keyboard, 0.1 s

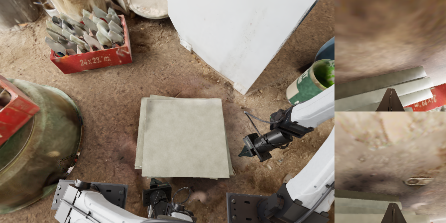R 277 718 109, -47 86 -21, 36 -3 -93, 0. L -82 742 10, -30 74 60, -95 -27 -15, 0. Camera 776, -3 92 39, 100 3 0

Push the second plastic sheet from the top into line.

R> a2 f3 s12 k2 e4 j1 L> a1 f1 w1
